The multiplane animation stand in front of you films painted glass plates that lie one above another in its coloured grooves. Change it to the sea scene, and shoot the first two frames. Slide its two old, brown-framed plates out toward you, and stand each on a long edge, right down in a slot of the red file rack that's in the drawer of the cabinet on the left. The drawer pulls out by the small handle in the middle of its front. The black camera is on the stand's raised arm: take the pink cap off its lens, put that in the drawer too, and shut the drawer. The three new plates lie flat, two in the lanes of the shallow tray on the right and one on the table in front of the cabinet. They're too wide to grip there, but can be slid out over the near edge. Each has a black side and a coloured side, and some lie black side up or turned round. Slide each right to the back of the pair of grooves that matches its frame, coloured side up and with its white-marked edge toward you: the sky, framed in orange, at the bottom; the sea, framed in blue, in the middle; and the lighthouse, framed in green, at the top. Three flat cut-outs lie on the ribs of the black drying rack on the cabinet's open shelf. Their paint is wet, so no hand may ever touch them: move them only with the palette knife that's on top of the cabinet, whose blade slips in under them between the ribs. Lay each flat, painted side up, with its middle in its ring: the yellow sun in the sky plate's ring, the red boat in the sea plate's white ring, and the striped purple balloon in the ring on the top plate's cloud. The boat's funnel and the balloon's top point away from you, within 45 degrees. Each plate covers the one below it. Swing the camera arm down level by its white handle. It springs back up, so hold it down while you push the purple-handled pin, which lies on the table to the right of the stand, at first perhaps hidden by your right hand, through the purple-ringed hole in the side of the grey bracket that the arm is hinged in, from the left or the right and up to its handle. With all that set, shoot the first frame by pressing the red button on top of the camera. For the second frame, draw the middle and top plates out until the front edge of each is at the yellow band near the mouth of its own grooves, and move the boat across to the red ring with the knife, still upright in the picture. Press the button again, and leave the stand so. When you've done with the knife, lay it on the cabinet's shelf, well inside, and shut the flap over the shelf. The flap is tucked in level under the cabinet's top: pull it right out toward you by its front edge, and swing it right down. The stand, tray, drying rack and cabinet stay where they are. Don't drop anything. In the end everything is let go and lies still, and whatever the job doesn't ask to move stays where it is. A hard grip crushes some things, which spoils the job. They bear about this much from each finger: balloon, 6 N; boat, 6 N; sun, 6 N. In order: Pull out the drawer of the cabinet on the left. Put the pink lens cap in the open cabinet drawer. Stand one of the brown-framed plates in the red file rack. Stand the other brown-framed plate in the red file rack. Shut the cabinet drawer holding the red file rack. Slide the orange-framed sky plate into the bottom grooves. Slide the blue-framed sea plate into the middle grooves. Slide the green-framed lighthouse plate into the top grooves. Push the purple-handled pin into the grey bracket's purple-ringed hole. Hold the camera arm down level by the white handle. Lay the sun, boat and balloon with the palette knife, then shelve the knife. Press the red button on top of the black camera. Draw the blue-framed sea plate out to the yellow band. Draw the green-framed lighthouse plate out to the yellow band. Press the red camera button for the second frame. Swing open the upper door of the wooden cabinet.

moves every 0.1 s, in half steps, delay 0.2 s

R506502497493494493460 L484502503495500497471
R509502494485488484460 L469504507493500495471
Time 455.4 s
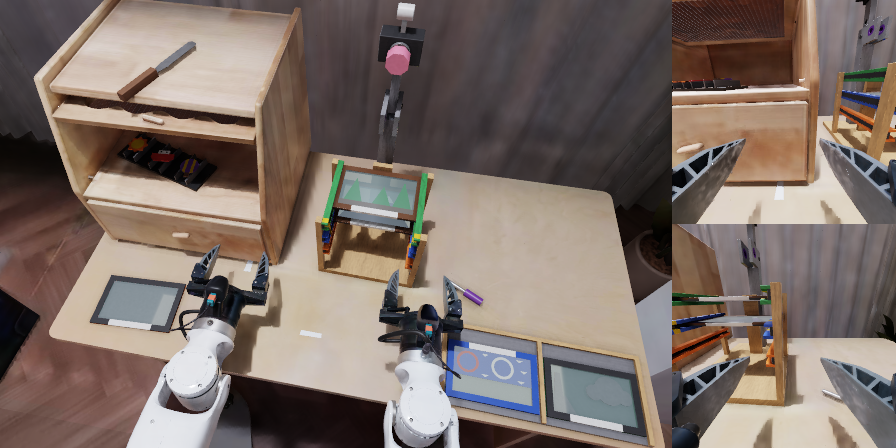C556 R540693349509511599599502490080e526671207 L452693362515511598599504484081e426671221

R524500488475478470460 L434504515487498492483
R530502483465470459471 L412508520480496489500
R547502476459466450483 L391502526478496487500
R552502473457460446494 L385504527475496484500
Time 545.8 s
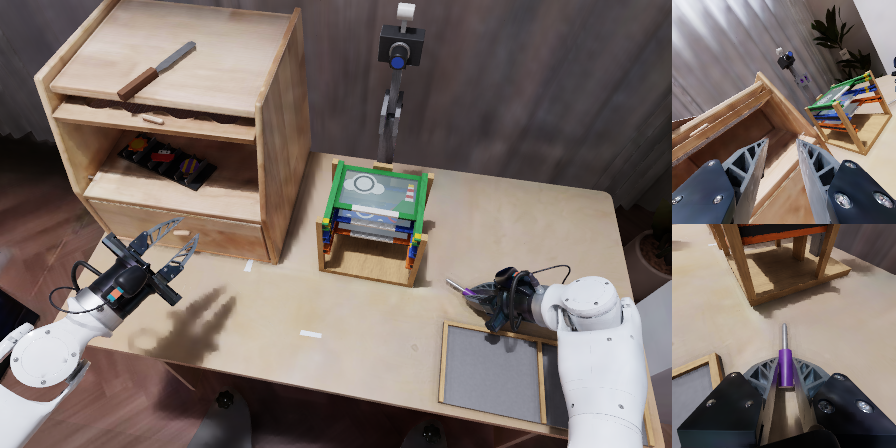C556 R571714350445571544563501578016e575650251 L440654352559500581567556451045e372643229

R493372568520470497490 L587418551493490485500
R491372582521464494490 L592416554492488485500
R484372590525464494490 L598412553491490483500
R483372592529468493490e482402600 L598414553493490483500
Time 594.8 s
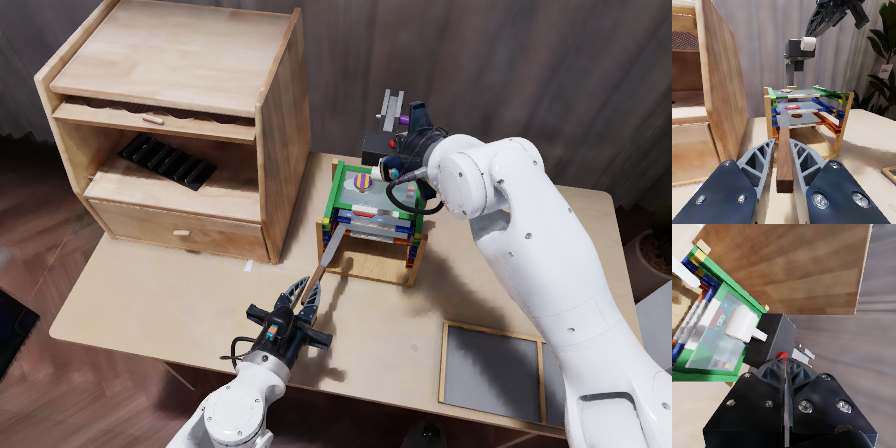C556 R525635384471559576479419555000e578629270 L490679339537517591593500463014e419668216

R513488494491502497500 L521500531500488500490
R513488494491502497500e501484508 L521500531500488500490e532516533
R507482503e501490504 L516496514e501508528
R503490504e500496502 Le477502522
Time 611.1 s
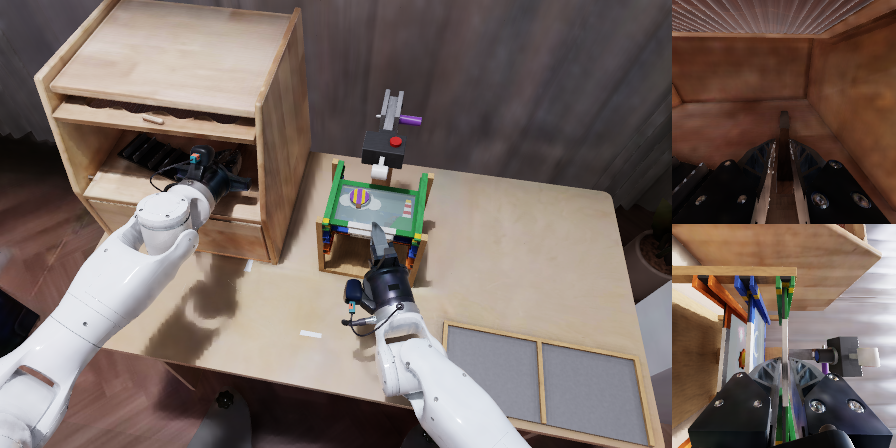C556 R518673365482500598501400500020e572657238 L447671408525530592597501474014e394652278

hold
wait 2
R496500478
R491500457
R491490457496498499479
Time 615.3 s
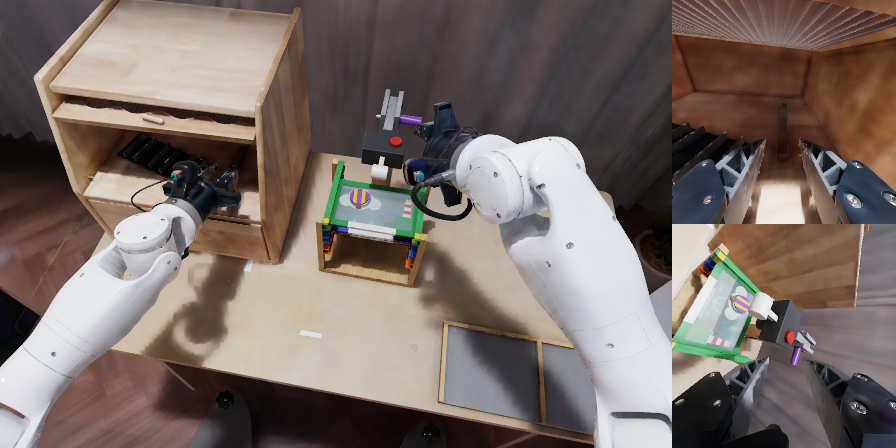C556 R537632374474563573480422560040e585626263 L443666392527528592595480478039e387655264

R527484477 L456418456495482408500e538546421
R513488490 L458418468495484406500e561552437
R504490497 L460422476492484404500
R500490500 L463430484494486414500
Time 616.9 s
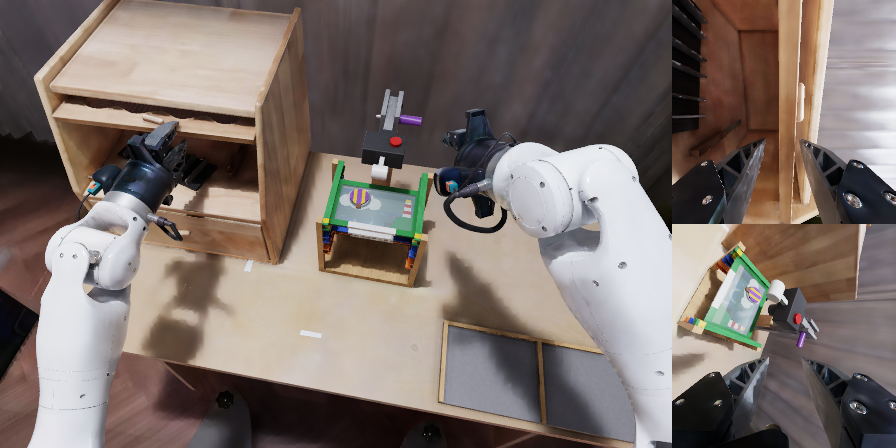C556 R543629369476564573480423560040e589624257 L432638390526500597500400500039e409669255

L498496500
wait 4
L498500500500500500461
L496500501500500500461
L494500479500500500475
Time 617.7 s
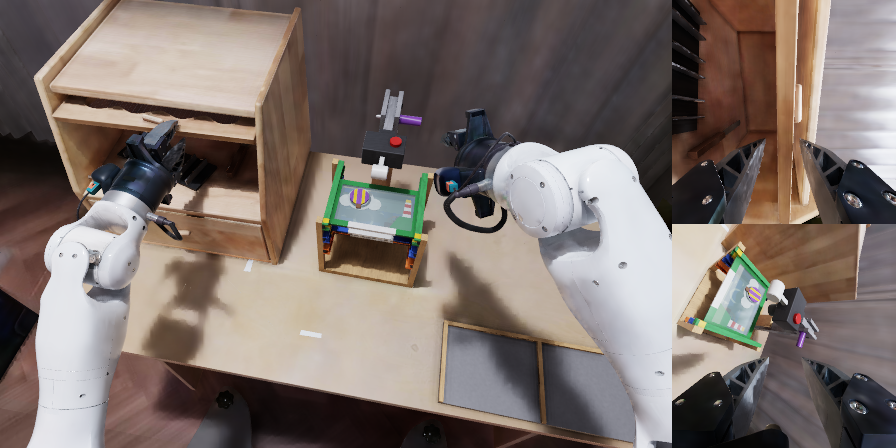C556 R543629369476564573480423560040e589623257 L432637390526500597500400500025e409669254

L491498457500500500483
L486496427500500500483
L483496408500500500483
L481496398
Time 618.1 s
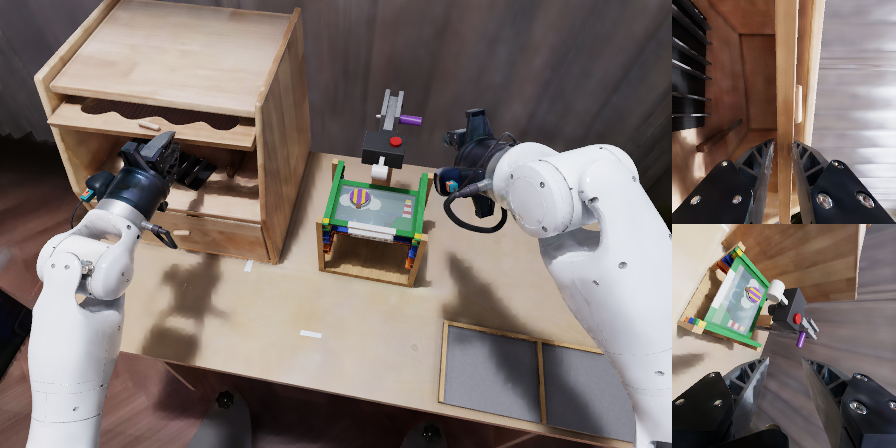C556 R543629369476564573480423560040e589623257 L430637382526500596500400500017e408670247

L481496396
L484496411
L486496427
L490498449
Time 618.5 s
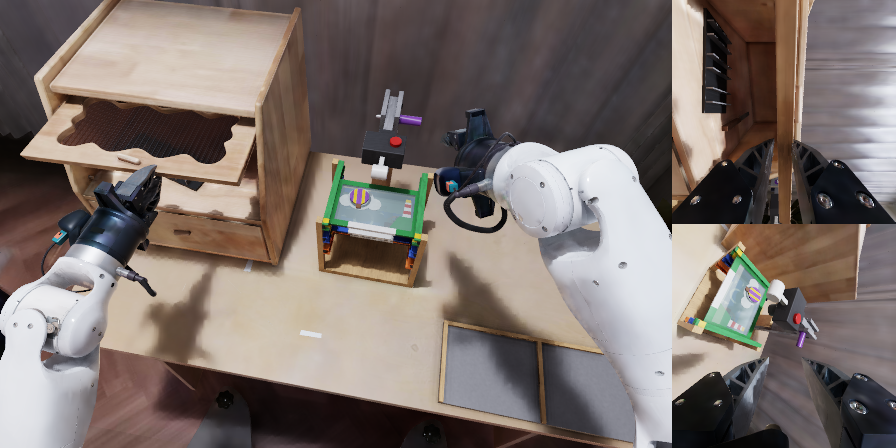C556 R543629369476564573480423560040e589623257 L427636361526500596500400500017e407668228

L492498463e516492459
L493522481498498500538e518496471
L493544493498498500538
L498580498486500502531
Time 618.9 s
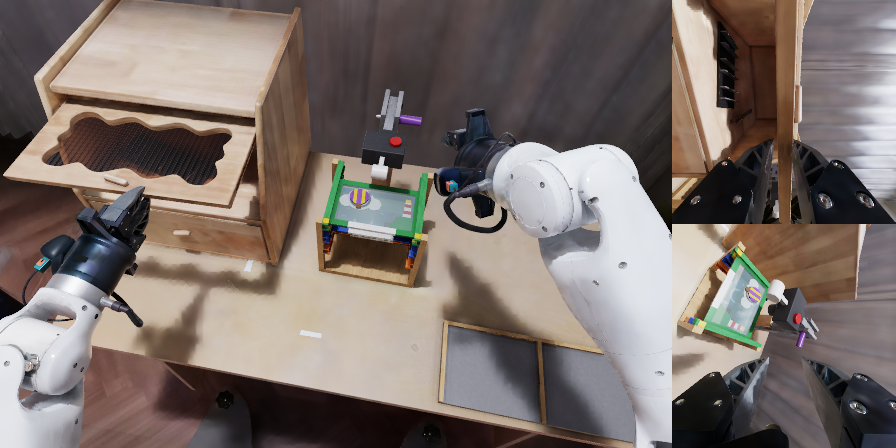C556 R543629369476564573480423560040e589623257 L426636355526500597501400500024e409667219

L500600500476500504510
L502610510471500507500
L505610519469500507500
L508600535469502507500
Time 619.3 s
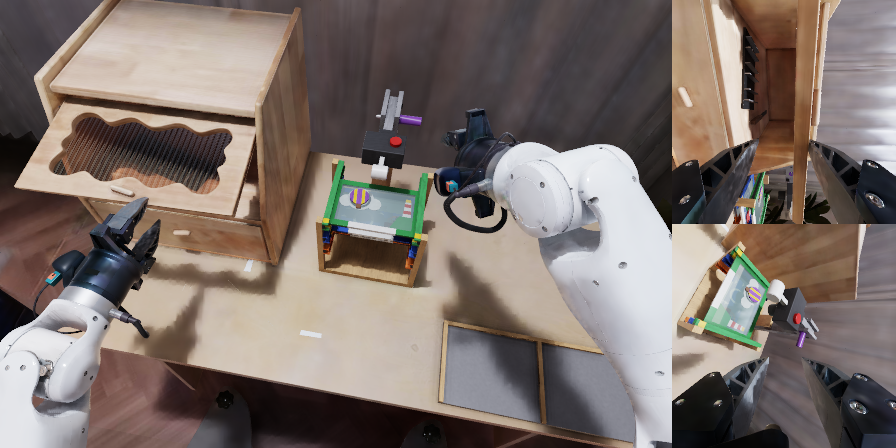C556 R543629369476564573480423560040e589623257 L425656356525515596504401515055e409667219

L509596545469502507500
L511582557471500507500
L512572563473500506500
L513550557479500506500
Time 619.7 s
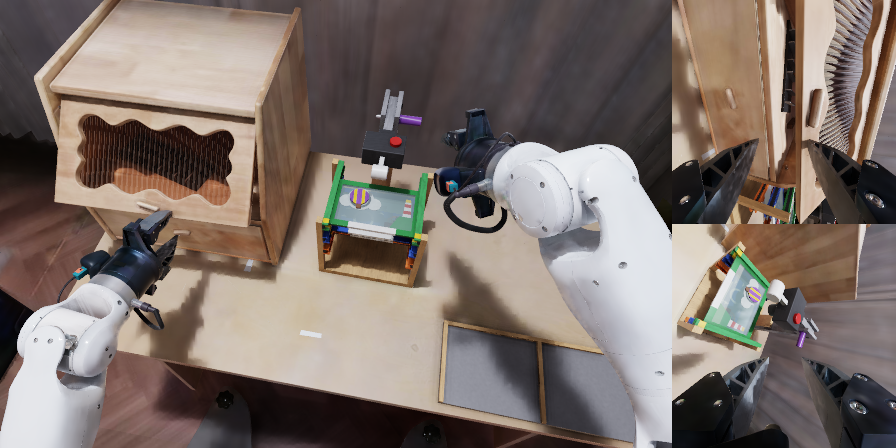C556 R543629369476564573480423560040e589623257 L427673366524536590509407535055e407669230

L512538547483500505500
L509526531488502502500
L506518521492502501500
L504512510
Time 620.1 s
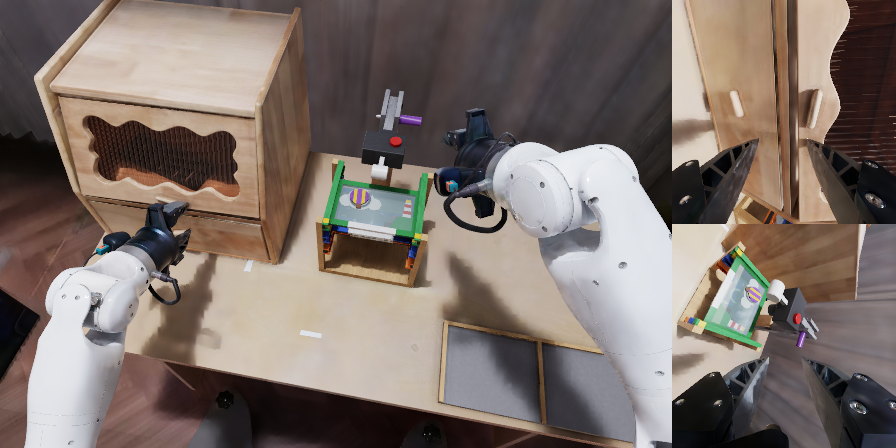C556 R543629369476564573480423560040e589623257 L428678374523545586511411544055e406670241

L502508502
L502508498
L502508498
L502508498
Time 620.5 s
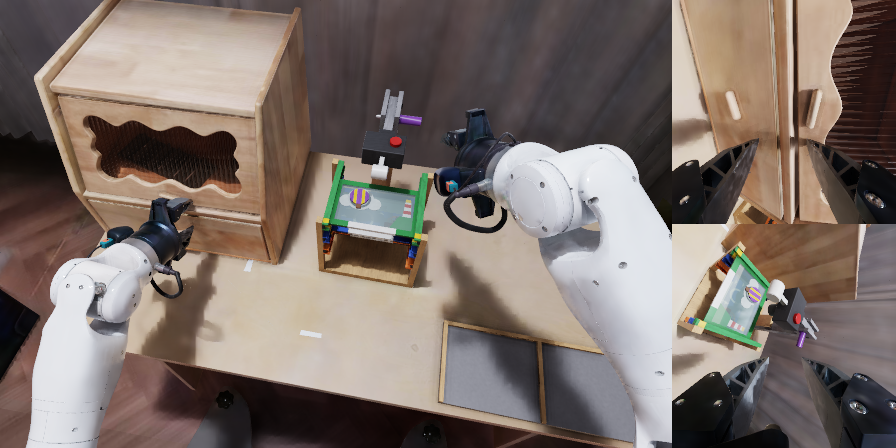C556 R543629369476564573480423560040e589623257 L428679375523546586512411545055e406670244

L502508498
L502506498
L502504500
hold
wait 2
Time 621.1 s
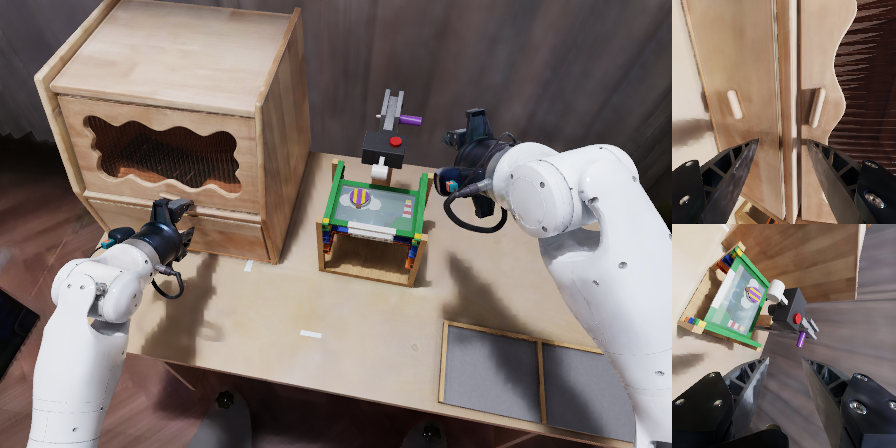C556 R543629369476564573480423560040e589623257 L429680375523547585512412545055e406670243

L496494478
L493488459
L488476437
L485468423
L488474437
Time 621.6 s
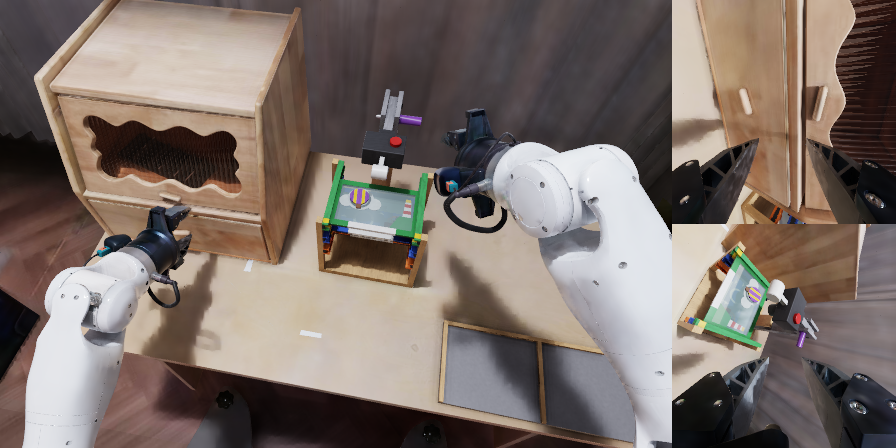C556 R543629369476564573480423560040e589623257 L427678365523548585512412546055e405669236

L491478459
L497486480
L499492494
L500494500
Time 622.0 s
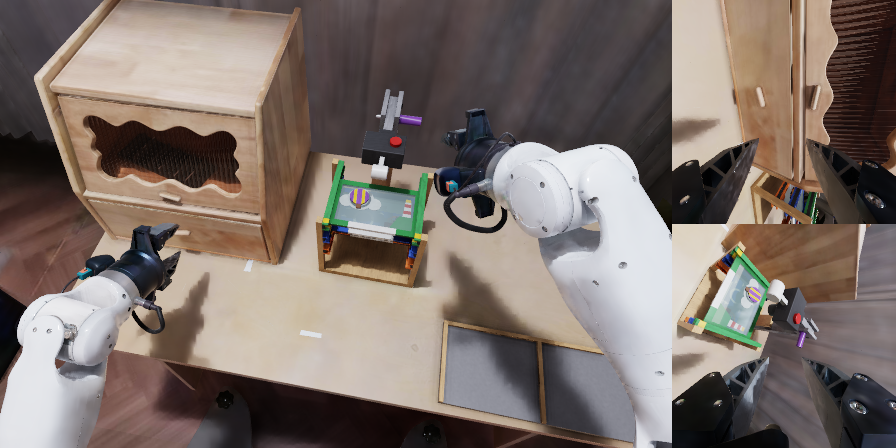C556 R543629369476564573480423560040e589623257 L426675358523547585512412546055e405668228

L498496500
L498496500
L500496500
L500496500
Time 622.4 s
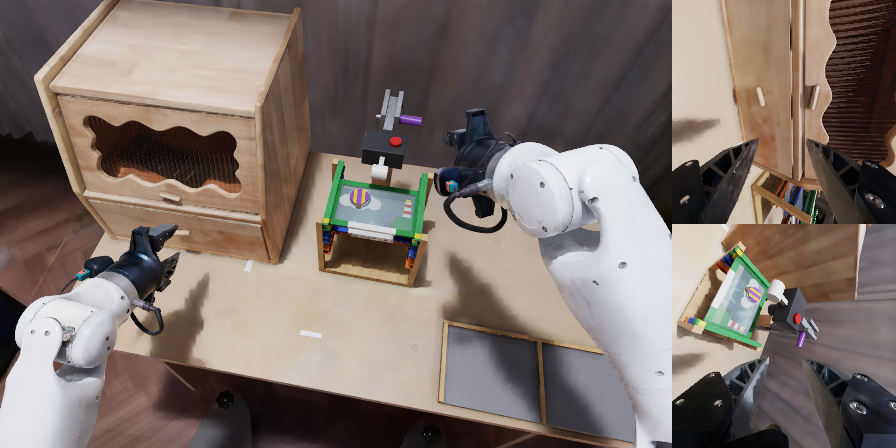C556 R543629369476564573480423560040e589623257 L426675358523547585512412546055e405668227

hold
hold
hold
hold
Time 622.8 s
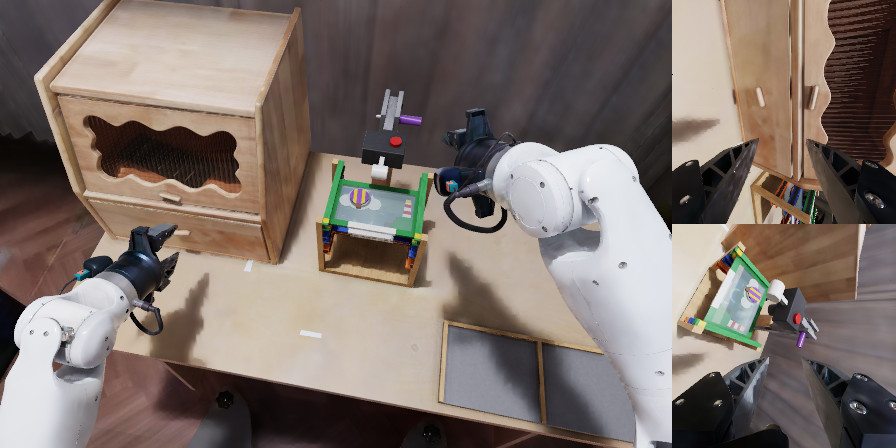C556 R543629369476564573480423560040e589623257 L426675358523547585512412546055e405668227

hold
hold
hold
hold
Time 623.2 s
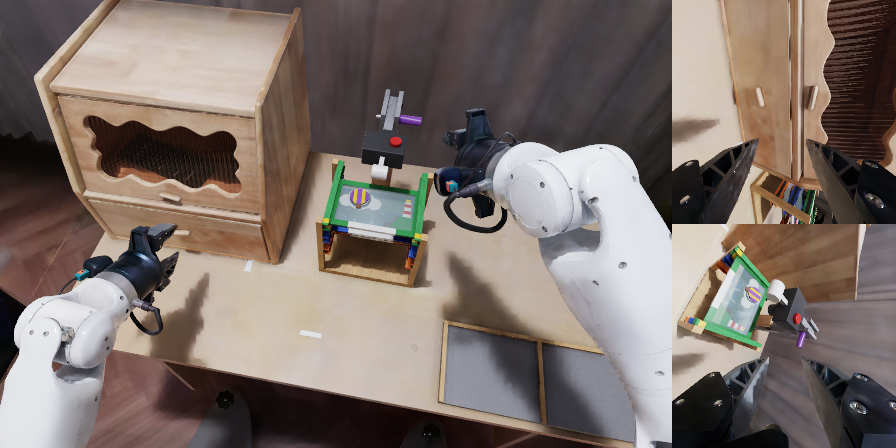C556 R543629369476564573480423560040e589623257 L426675358523547585512412545055e405668227

done
